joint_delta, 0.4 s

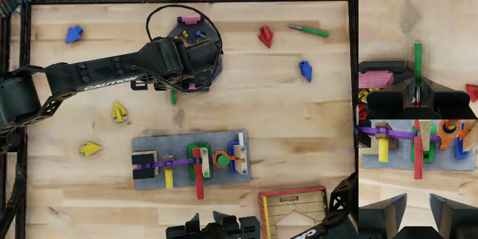R joints 30 135 127 -84 20 -65, -170 -39 121, 31 14 -94, 11 -99 -11, 33. L joints 19 133 103 -60 -1 -73, 143 39 26, 2 -1 -100, -3 100 -1, 10. Camera 3 -4 870, 5 3 -100, 0 -100 -3

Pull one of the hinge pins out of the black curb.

R501489488504500499501 L494493490507502493490
